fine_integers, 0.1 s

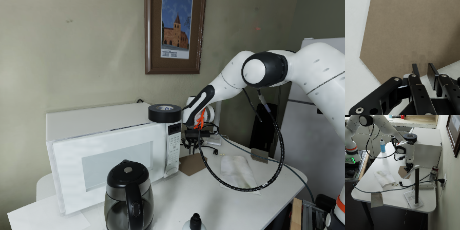R 638 -254 38, 0 0 -100, 77 64 -1, 20. Camera 191 545 551, 58 -76 -30, -79 -61 4
63770,-25356,3799,-13326,-28432,92,2005

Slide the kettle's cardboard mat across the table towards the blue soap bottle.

63609,-25247,3940,-13304,-28433,40,1996
